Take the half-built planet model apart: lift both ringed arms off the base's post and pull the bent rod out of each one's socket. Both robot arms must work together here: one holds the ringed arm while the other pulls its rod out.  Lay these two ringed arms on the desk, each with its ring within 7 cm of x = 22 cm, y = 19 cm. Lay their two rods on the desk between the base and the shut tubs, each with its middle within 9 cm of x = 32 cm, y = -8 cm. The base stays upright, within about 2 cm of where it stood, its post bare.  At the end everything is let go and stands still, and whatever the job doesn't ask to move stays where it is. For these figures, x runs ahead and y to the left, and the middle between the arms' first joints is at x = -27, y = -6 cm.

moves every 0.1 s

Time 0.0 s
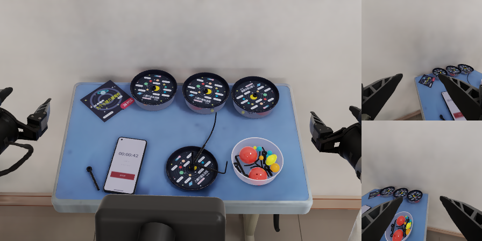C552 R574686396480528594598503520083e554711281 L424682405530527592595503468083e426710285

R499501499501500497460 L504500501499502502466
R498502498502499495460 L508500503498504503466
R494505496503498490460 L517499506496509507479
R492506495505497485470 L524499508494512510500
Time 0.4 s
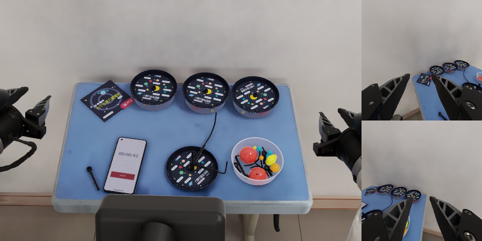C552 R573687396481527595597491522033e554711277 L429682406536533587591509459049e420708289

R489507494505497483482 L528499508494514512500
R489509493505497482493 L530499508493515512500
R489508493506496482500 L530500508493514512500
R489509493505496483500 L529499508494514512500
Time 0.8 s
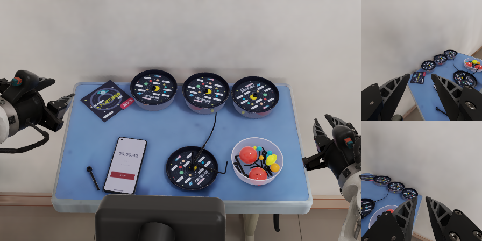C552 R569689394484524596591465524020e553710268 L442682408546547575578519440049e405700299

R489509493505497482500 L529500506493515512500
R489508493506497482500 L528499506493514512500
R488508493506496482500 L529498505493514512500
R489509493505496482500 L529499504493515513500
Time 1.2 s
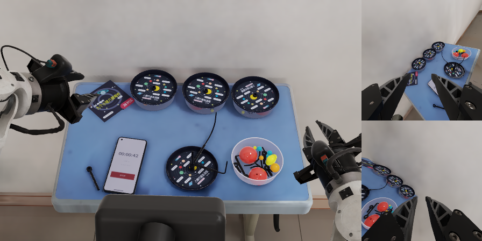C552 R565692391486520597577440524020e554708259 L455681409551562559559525423049e397688314

R489509493505496483500 L528498504493514513500
R489508494506496483500 L528498503493514512500
R488508494506496482500 L529498502494514512500
R488509493505497482500 L528498502494514513500
